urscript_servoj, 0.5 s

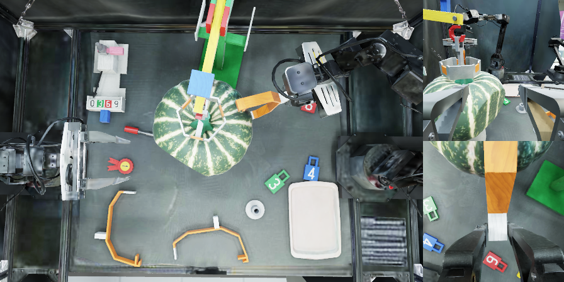R joints -45 -15 22 29 70 -70, 159 -173 230, -16 48 -86, 95 31 0, 21. L joints 3 -55 69 3 -15 -3, 10 172 295, 2 -100 1, -100 -2 2, 63. Camera 0 -2 853, 9 0 -100, 1 -100 0
servoj([-0.7817, -0.2692, 0.3874, 0.5058, 1.2206, -1.2179]) # right
rq_move(168) # right
servoj([0.0474, -0.9573, 1.2079, 0.0464, -0.2632, -0.0492]) # left
rq_move(0) # left

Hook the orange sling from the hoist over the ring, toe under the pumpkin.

servoj([-0.7151, -0.2369, 0.3580, 0.4922, 1.1788, -1.1603]) # right
rq_move(214) # right
